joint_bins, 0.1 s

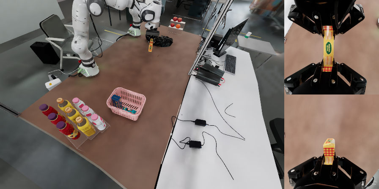R joints 33 21 9 -93 1 115 114, 483 -68 276, -3 7 -100, -95 -31 0, 32. L joints -20 15 -28 -111 -1 140 26, 454 25 266, 9 -29 -95, -95 -31 0, 32. Camera 858 -1138 879, -22 56 -80, 90 44 6

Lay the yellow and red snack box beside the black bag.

128 128 128 128 128 128 128 191 128 128 128 128 128 128 128 0
